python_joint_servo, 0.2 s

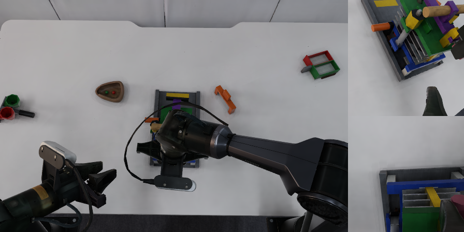R joints 62 106 -74 -4 61 -111, 174 5 151, 1 4 -100, 9 100 4, 14. L joints -44 27 -16 -11 29 -18, 128 154 235, 51 -63 -59, -46 -78 43, 40. Camera -1 1 858, 38 0 -92, -1 -100 0
right.servo_j([1.085, 1.843, -1.298, -0.062, 1.062, -1.938])
right.gripper.move(0.014)
left.servo_j([-0.775, 0.475, -0.277, -0.195, 0.514, -0.307])
left.gripper.move(0.040)

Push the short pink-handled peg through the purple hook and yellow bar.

right.servo_j([1.067, 1.847, -1.308, -0.057, 1.059, -1.953])
right.gripper.move(0.000)
